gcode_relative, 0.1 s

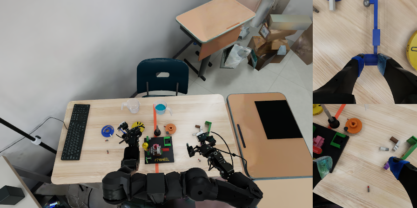R 261 -224 199, 68 30 -67, 41 -91 0, 91. L 359 193 29, 21 38 -90, 64 -75 -17, 19. Camera -87 -10 1242, 50 0 -87, -3 -100 -2

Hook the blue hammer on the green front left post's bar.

T1 G91 G1 X1.1 Y2.4 Z2.6 A0.2 B-0.4 C0.2 S87.6
T2 G91 G1 X1.3 Y0.7 Z2.4 A0.3 B-0.5 C-0.1 S5.4
